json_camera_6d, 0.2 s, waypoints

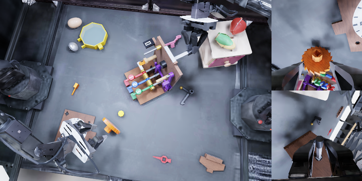R 202 -146 625, 7 86 50, 32 46 -83, 18. L -131 149 622, 54 0 84, -71 -54 46, 49. Camera 718, -1 -23 -97
{"right": {"position": [0.202, -0.146, 0.625], "rotation": [0.946, -0.218, 0.240, 0.316, 0.457, -0.832], "gripper": 0.018}, "left": {"position": [-0.131, 0.149, 0.622], "rotation": [-0.455, 0.842, 0.291, -0.706, -0.540, 0.459], "gripper": 0.049}}

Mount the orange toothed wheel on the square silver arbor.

{"right": {"position": [0.201, -0.146, 0.625], "rotation": [0.947, -0.220, 0.233, 0.311, 0.450, -0.837], "gripper": 0.007}, "left": {"position": [-0.116, 0.148, 0.645], "rotation": [-0.455, 0.841, 0.291, -0.707, -0.540, 0.456], "gripper": 0.050}}
